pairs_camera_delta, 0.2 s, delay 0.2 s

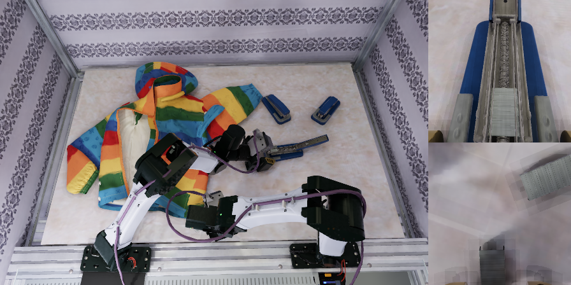R 21 259 932, -4 32 94, 94 -30 15, 28. L 192 38 1058, 92 3 40, 19 85 -50, 59. Camera 953, -1 -49 -87

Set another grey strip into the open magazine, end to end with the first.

R: position x=+0 y=+1 z=+4 rotation rx=+0.1 ry=-0.1 rz=-0.3 grip=+1 | L: position x=+0 y=+0 z=+0 grip=-15
